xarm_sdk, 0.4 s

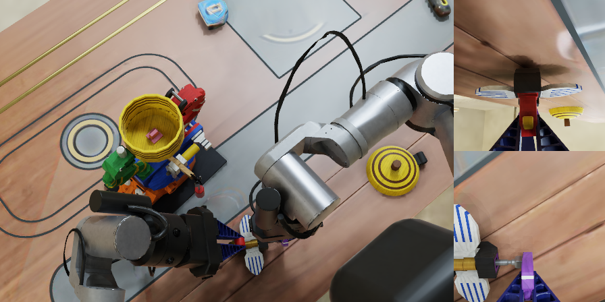R 265 -55 49, -1 -1 -100, -51 -86 1, 9. L 310 18 57, -35 -60 -72, 86 -50 0, 15. Camera 142 183 1201, 26 -21 -94, -63 -78 0
right.set_servo_cartesian([265.4, -54.7, 48.6, 179.5, 0.0, -30.9])
right.set_gripper_position(75)
left.set_servo_cartesian([309.9, 17.7, 56.7, -179.9, 44.2, 59.8])
left.set_gripper_position(122)

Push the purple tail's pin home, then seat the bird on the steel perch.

right.set_servo_cartesian([270.8, -47.7, 48.6, 179.6, -0.2, -30.9])
right.set_gripper_position(0)
left.set_servo_cartesian([309.7, 17.9, 56.7, -179.8, 44.1, 59.9])
left.set_gripper_position(0)
